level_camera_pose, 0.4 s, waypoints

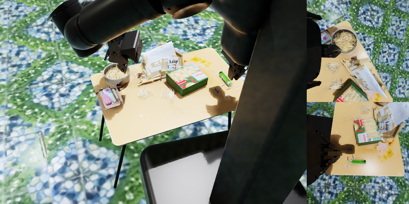R 316 740 875, -19 98 2, 91 17 37, 14. L -121 747 929, 6 96 26, 98 -1 -18, 1. Camera 835, 0 71 70, 100 0 0
R579685469481598502591517537014 L470687482506596526598499482001

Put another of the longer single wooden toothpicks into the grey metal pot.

R579685469481598502591517537013 L462694489506595529598500482000
